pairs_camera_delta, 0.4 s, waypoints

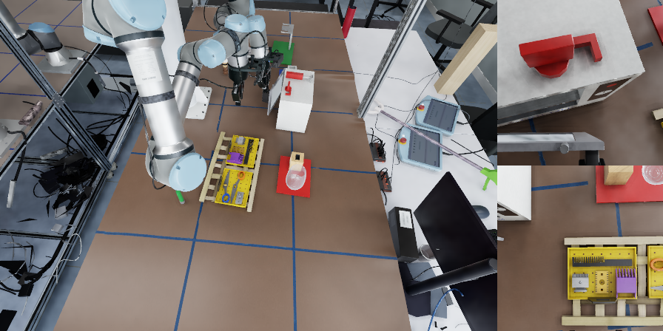R -39 -273 1060, -1 58 82, -18 80 -57, 39. L 87 -379 1270, 19 69 70, -42 70 -58, 14. Camera 1014, 1 -57 -82

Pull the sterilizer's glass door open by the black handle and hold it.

R: position x=+0 y=+0 z=-2 rotation rx=+0.2 ry=+0.1 rz=-0.2 grip=+1 | L: position x=+33 y=+14 z=-11 rotation rx=+0.1 ry=-6.0 rz=-9.1 grip=-13
